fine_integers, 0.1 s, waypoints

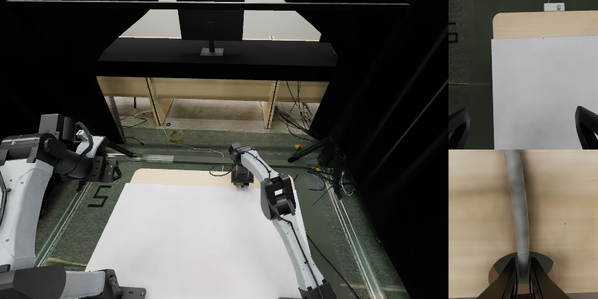R 479 -102 -29, 3 -3 -100, 1 -100 3, 15. L 270 346 307, 44 -3 -90, -2 -100 3, 98. Camera -102 -49 815, 70 4 -71, 6 -100 0
47906,-10179,-2904,31147,185,397,1475,26989,34603,30684,30302,-165,7105,9820

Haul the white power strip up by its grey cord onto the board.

47822,-10270,-2949,31381,97,560,1470,26986,34602,30685,30301,-165,7104,9820
